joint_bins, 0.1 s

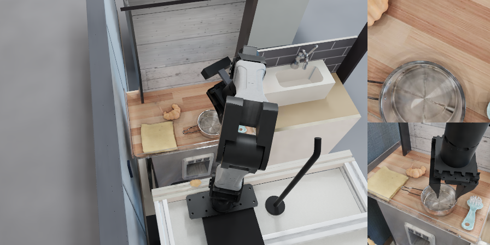R joints -22 82 57 -57 -18 -47, 224 -67 82, 24 24 -94, 45 -89 -11, 38. Camera -252 167 903, 51 -11 -85, -19 -98 1

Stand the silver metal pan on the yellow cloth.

129 136 126 137 128 129 134
